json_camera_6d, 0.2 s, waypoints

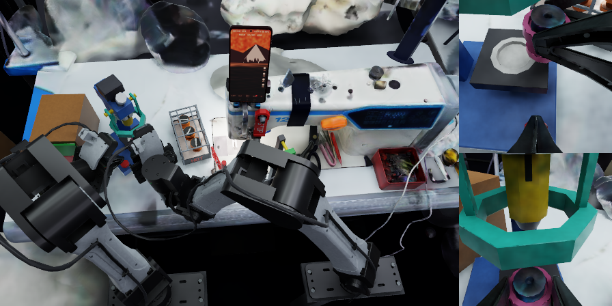R -215 -28 850, -55 -64 54, 83 -49 26, 30. L -269 17 864, 55 -26 79, 74 60 -32, 0. Camera 826, 0 -47 -88
{"right": {"position": [-0.215, -0.028, 0.850], "rotation": [-0.098, -0.593, -0.799, 0.828, -0.494, 0.265], "gripper": 0.030}, "left": {"position": [-0.269, 0.017, 0.864], "rotation": [0.394, -0.758, -0.520, 0.736, 0.599, -0.316], "gripper": 0.000}}

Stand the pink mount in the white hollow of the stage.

{"right": {"position": [-0.219, -0.032, 0.853], "rotation": [-0.096, -0.593, -0.799, 0.825, -0.497, 0.269], "gripper": 0.025}, "left": {"position": [-0.269, 0.017, 0.864], "rotation": [0.394, -0.758, -0.520, 0.736, 0.599, -0.315], "gripper": 0.000}}
